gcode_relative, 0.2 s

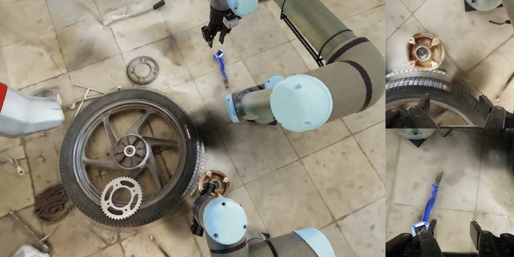R 272 -484 213, 0 16 -99, 77 63 10, 50. L 241 164 258, 14 -1 -99, 14 99 1, 72. Camera 266 132 994, 5 -28 -96, -99 -16 0

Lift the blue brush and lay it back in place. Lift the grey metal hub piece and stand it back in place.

T1 G91 G1 X-15.3 Y-18.1 Z-42.2 A3.3 B5.3 C-7.7 S45.3
T2 G91 G1 X-22.5 Y-31.4 Z-37.4 A0.2 B3.6 C-1.2 S70.3
